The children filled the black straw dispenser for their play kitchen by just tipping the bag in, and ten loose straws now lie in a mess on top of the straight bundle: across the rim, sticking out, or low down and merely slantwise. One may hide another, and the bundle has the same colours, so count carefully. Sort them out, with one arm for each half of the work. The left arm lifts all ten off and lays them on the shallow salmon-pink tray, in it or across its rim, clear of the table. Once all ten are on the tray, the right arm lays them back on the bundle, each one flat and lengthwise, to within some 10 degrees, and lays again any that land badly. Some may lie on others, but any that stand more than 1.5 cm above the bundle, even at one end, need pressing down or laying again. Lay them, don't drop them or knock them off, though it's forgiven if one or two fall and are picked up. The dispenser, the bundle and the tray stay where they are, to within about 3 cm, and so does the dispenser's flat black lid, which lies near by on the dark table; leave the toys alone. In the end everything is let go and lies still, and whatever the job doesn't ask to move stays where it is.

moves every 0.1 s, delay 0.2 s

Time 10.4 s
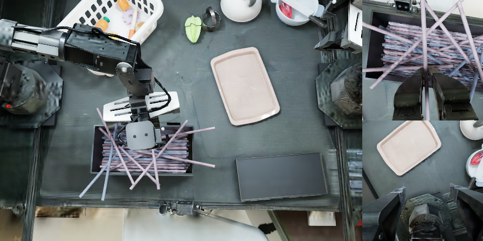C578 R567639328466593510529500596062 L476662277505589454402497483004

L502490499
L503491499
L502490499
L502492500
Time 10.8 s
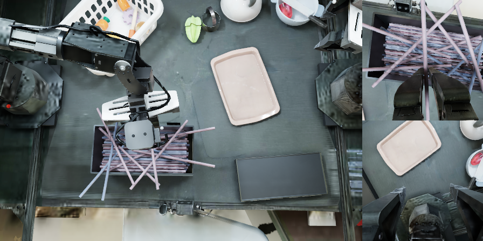C578 R567639328466593510529500596062 L477661277506589454402498483004

L501495500
hold
hold
hold
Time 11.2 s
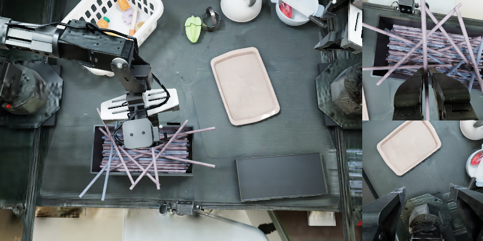C578 R567639328466593510529500596062 L477659277508589454402499482004

hold
L513498504500493501497
L526496508500485502497
L535498512499480503497
L539503516500479504497
L540506518500478504497
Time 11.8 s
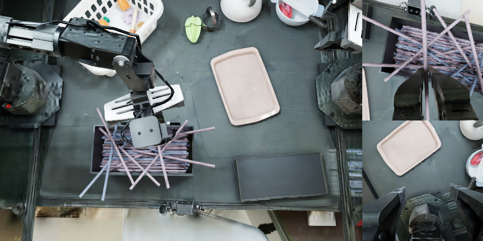C578 R567639328466593510529500596062 L483656278513588455405498469004

L540508518500478504497
L540510518499478503497
L539512518499478503497
L539514518500479503497
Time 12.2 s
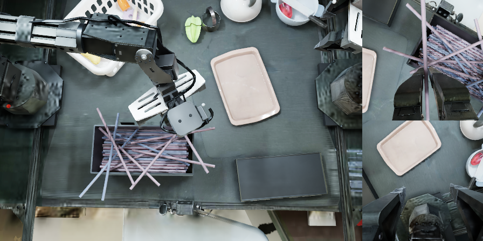C578 R567639328466593510529500596062 L496656283521589459417494444004

L539517518500479503497
L537521517500479503497
L537522517500478503497
L535525516500478503497
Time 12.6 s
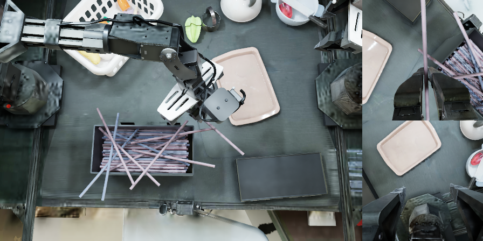C578 R567639328466593510529500596062 L509661287528589464435490424004

L534526516500479502497
L532527514501479502497
L531529514501479502497
L529531513500479502497
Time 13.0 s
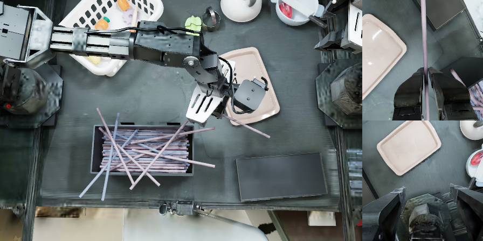C578 R567639328466593510529500596062 L521668291533590472459487410004

L528532510500479502497
L525534508501479503497
L524534507501480503497
L522535503501481502497
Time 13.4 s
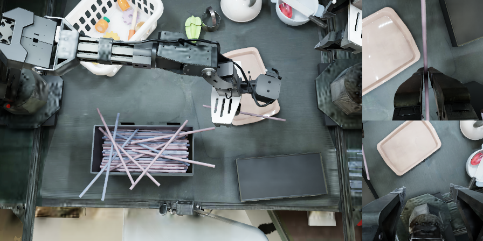C578 R567639328466593510529500596062 L530679295536591481487485402004

L521536503501481502497
L519536501501481502497
L518536502501480502497
L515530501502486501497
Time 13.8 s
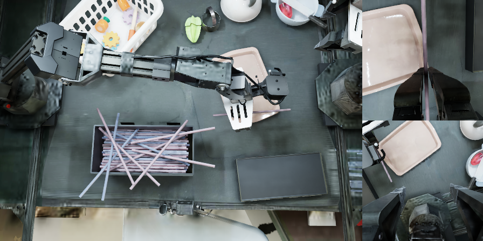C578 R567639328466593510529500596062 L538691295536593490514484402004

L512526501502492501497
L507516501502497500497
L503507501
L502502501
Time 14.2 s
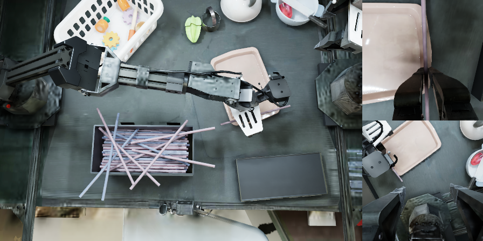C578 R567639328466593510529500596062 L542700295536593495528485405004

L501501501
L501501501501500500514
L501501501501500500509
L498495501501500500505
